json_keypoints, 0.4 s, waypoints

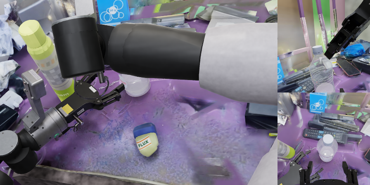R 483 2 203, 62 9 -78, 18 -98 4, 69. L 492 47 98, 76 -65 -7, -65 -76 -3, 70. Camera 6 -207 731, 56 22 -79, 12 -97 -19
{"right": {"points": [408.2, -8.3, 295.8, 474.9, 46.1, 201.1, 491.3, -41.5, 204.3]}, "left": {"points": [400.8, 124.9, 106.4, 462.3, 12.9, 97.0, 520.8, 80.6, 99.5]}}

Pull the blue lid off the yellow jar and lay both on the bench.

{"right": {"points": [351.6, -42.0, 241.9, 397.9, 15.0, 136.8, 421.5, -71.8, 138.7]}, "left": {"points": [360.5, 150.4, 126.5, 424.2, 39.8, 114.6, 473.7, 100.4, 160.0]}}
